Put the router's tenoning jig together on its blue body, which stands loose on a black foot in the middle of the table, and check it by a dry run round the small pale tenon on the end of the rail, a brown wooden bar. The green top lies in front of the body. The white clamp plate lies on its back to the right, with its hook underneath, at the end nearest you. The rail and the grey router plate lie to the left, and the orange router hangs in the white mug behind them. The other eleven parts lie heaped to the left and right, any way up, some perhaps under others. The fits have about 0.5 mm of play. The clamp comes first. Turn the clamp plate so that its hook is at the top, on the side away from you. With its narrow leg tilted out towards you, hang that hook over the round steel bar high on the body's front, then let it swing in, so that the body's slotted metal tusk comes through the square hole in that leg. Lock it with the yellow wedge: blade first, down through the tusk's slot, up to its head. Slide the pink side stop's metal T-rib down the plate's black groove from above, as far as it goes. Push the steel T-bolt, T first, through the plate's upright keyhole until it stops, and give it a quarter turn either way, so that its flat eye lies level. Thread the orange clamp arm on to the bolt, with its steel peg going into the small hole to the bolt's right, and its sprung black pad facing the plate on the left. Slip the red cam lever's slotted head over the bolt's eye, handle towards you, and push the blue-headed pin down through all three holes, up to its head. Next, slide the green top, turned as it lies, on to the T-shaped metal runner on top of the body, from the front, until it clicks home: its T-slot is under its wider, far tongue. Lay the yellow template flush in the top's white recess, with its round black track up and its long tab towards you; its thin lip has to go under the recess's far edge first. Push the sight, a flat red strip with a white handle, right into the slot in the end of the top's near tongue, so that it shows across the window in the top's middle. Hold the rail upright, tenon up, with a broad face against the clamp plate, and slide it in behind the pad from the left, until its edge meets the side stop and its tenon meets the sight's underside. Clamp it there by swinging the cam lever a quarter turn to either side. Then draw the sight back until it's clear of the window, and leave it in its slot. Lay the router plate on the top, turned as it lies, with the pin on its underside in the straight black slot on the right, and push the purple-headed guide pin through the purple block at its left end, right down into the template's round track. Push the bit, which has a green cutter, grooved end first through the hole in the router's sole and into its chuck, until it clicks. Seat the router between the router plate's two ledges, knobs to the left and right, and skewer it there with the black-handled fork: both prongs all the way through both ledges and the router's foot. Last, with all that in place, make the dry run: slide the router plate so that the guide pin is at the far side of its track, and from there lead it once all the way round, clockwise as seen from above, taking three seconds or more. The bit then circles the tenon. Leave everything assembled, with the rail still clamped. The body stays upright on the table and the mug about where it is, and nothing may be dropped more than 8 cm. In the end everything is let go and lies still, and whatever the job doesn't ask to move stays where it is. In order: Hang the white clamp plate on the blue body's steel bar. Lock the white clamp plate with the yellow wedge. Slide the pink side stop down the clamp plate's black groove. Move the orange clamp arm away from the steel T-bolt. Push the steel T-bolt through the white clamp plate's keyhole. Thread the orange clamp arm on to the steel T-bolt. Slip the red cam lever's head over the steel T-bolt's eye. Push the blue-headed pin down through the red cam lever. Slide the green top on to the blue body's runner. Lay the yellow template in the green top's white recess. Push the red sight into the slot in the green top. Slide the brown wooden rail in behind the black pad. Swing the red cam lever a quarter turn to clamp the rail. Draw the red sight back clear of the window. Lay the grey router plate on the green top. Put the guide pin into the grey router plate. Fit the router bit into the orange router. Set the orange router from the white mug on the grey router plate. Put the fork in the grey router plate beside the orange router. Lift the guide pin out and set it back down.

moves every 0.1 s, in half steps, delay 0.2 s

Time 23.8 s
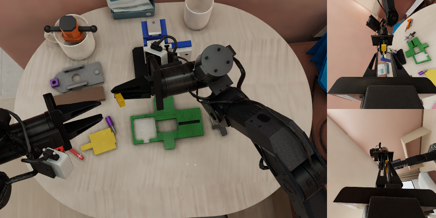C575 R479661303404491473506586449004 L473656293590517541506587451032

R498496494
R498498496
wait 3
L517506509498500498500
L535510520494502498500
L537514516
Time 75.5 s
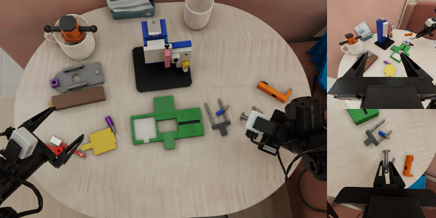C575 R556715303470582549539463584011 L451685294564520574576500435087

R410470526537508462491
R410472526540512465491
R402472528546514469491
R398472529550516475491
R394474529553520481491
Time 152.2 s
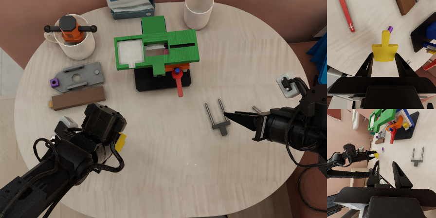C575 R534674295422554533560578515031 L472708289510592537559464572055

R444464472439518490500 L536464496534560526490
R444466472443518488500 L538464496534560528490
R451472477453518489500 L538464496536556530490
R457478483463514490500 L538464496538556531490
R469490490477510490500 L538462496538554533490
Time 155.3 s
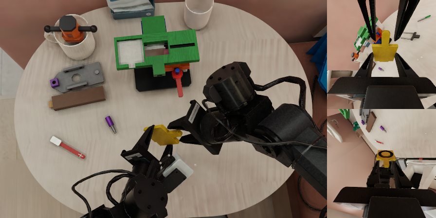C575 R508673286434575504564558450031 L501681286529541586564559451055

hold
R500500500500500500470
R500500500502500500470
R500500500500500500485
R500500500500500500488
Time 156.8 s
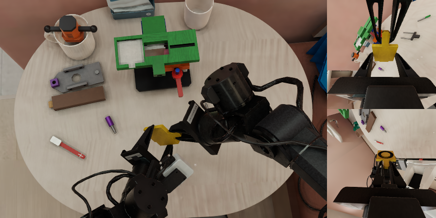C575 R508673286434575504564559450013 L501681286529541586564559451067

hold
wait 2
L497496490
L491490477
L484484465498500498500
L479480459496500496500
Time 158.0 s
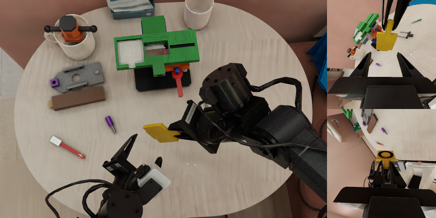C575 R507672288437577510567561457013 L491679281539544581571541443069

R478472533555486488490 L413516538492498463500
R472472536559486484490 L417518537496498468500
R471476538561486482490 L419520537498500470500
R467482540562488478490 L424524533498502472500
R469486540562492476490 L424524533500500476500
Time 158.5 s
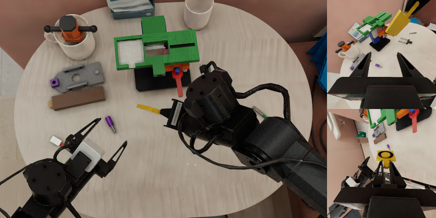C575 R502666297444572540578562498013 L473680290556531577577513438069

R467494540560494474490 L438518526501500482500
R467498542560496472490 L451516521499500486500
R465506546558500468490 L465512514499502490500
R465512546556506466490 L473510510500500494500
R463520548552510465490 L486506505
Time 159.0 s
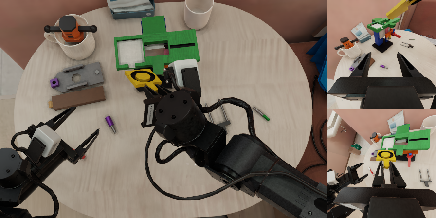C575 R495662309458551575591531529013 L460683296562521575577502436069

R463526548548514465490 L494506502
R465530544540518467490
R467534540534518470490
R474534528521514481490
R485536519511510489490
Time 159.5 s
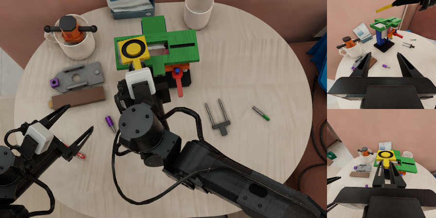C575 R487665321482524595597489521013 L458684297562520576577502436069

R493530510507504492490
R498524504
R502518500
R502514502
R502508502
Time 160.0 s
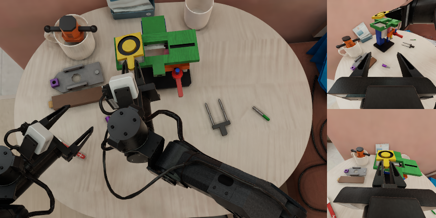C575 R485672323487519597597484517013 L458684297562520576577501436069

R502504502
hold
R504498502
hold
hold
hold
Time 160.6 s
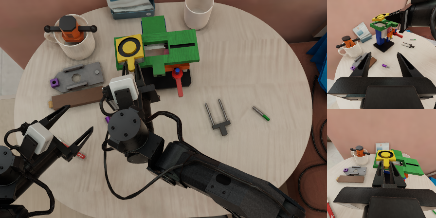C575 R485673323487520597597483517013 L458684297562520576577501436069

hold
R500506498498504500490
R500512496
R498514496498504500490
R498516496
R498518498
R500512500
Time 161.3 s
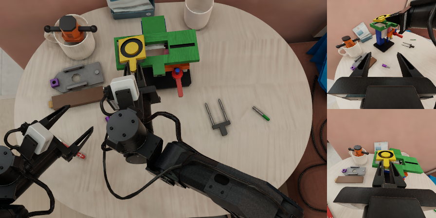C575 R486675323490520597598484514014 L458684297562520576577501436069

R492508499
R486502499
R490504499497502512490
R496504498497504522490
R500508500497502518490
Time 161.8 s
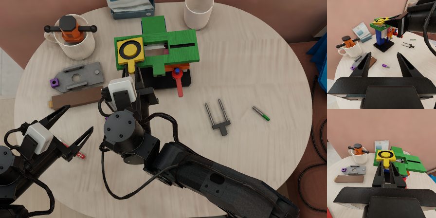C575 R485677323490521597598487513014 L458684297562520576577501436069

R502510500499502512490
R504514500501502510490
R504516500501502510490
R502514500
R500506504
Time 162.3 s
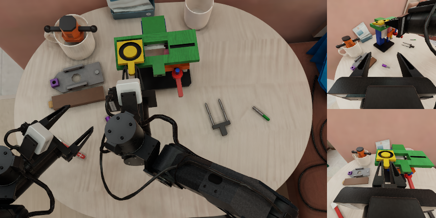C575 R485678322489519598599500511014 L458684297562520576577501436069

R497502508
R497506510502498500490
R499508510
R500508506
R500506504
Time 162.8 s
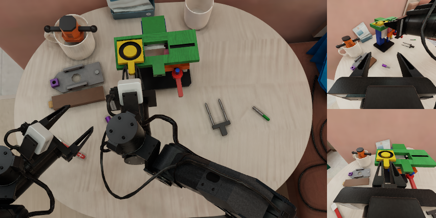C575 R485679324489518598599501511014 L458684297562520576577501436069

R500506502
R500506502
R500504502
R500504502
R500504502
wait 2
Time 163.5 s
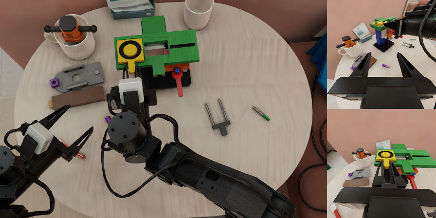C575 R485679324489518598599501511014 L458684297562520576577501436069

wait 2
R502506500506502498490
R502510502508502499490
R502516500512502501490
R500514498518500501490
R500516496516500501490
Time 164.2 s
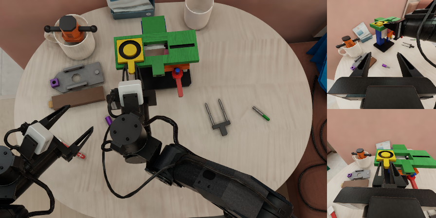C575 R485680324489512599599500511014 L458684297562520576577501436069

R502514496512502503490
R500510498510500503490
R498510498510500501490
R500508498
R500506498
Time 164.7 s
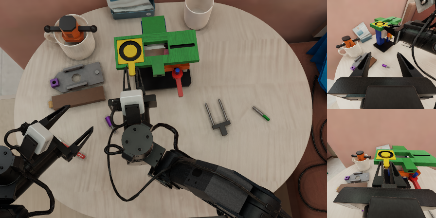C575 R485682324489500599599499511014 L458684297562520576577501436069

R500504498
hold
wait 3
R498502498500500500515 L496502500494498498467
R500502498500500500515 L494504502490496497467
R503500486500500500511 L490508501482494497480
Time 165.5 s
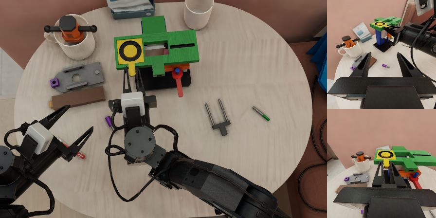C575 R485683324489499599599500511016 L458685297562521575577499437056

R506488472 L488506503478492495500
R511484461502496502500 L482512503468488492500
R515480455502492502500 L478520503459484489500
R550486469500484494500 L474522502451480489500
R579486481501478488500 L472524502447480488500
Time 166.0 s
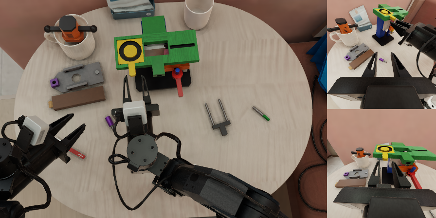C575 R487685318488501599599497512027 L454691296558538572581477446036

R615484489497474488500 L470526502443478488500
R631484491493468488500 L468530502441474488500
R639484485491468487500 L468532502439472488500
R641484483489468491500 L468536502437472488500
R633486483486470495500 L466536502437472490500
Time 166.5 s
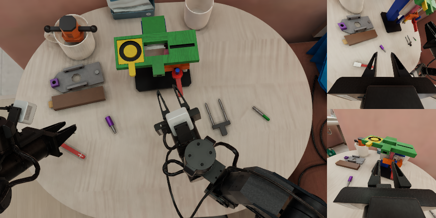C575 R510687313459511591590486542027 L447699295551566555584447485036

R629486484488474499500 L466536502434470492500
R615486485488476503500 L466534502434470492500
R609486489488478505500 L468534504436470492500
R599484492491482507500 L466536502436470494500
R591484494493486510500 L466538502434472494500
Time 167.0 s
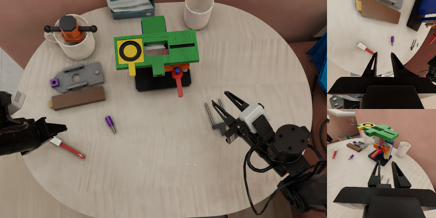C575 R538687308434524572572493569027 L440708294548585523575447540036

R570486497495488508500 L466536502436472496500
R556486502499492508500 L468536502438472498500
R538488502502494506500 L472530502444476498500
R528492504500496504500 L474528502450480499500
R514494503 L480522503464486500500
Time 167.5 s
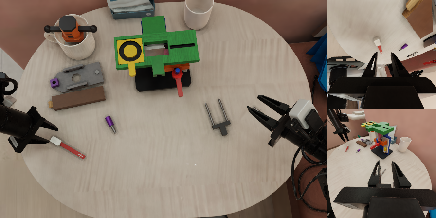C575 R554686306425523562564502577027 L432717292551585486557479579036

R506492504 L484516503474490500500
R500492502 L490508501484494501500
R500492502 L492504501490496499500
R500492502 L494504500492498499500
R500492502 L496504500
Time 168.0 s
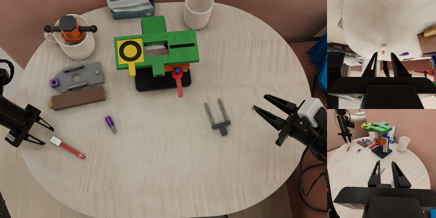C575 R556686306424523561563504577027 L429721293554580472549497587036

R500494502
R500496502
hold
hold
hold
hold
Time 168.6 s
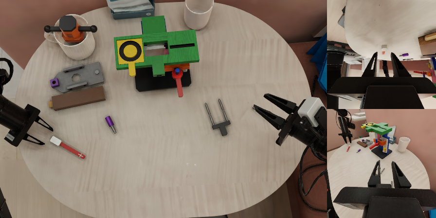C575 R555686307424522561563503577027 L429721293554579471549499587036

L504508500
L510516499498500500500
L514520497
L518522493
L514518493
L512512495
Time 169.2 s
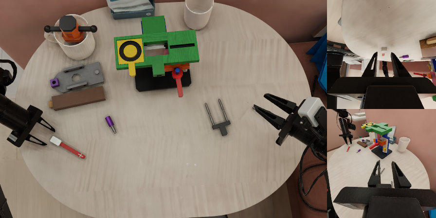C575 R555686307424522561563503577027 L430725292553579470549500587036

L510506497
L508502499
L506500500
L504500502
L504498502502500498464
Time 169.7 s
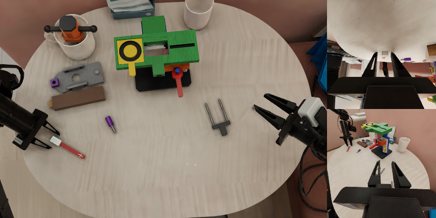C575 R555686307424522561563503577027 L432727291553579469549501587036

L504498500502500498464
L504500500502500500479
L502500500502500500486
L502500500502500500486
L500500500500500500486
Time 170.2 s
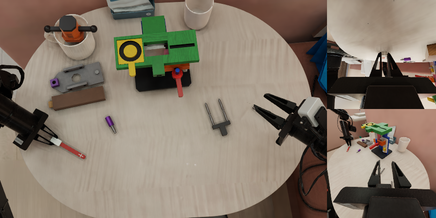C575 R555686307424522561563503577027 L432727291553579470549500587015

hold
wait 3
L500484500
L500470500
L502460502504506500490
L504456502508512503490
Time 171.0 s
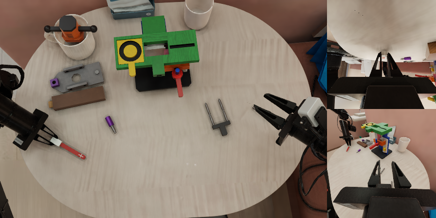C575 R555686307424522561563503577027 L432725291554579469549501587015

L518464503520532503490
L528472502528550504490
L538476500530560502490
L540480499530564502490
L540480501530566502490
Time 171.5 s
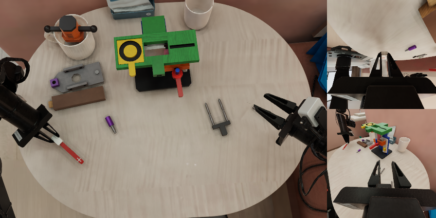C575 R555686307424522561563503577027 L437717291543584467574488566015

L542478501530566502490
L542480501530566504490
L542478501530566502490
L542478499526568502490
L540480501524568504490
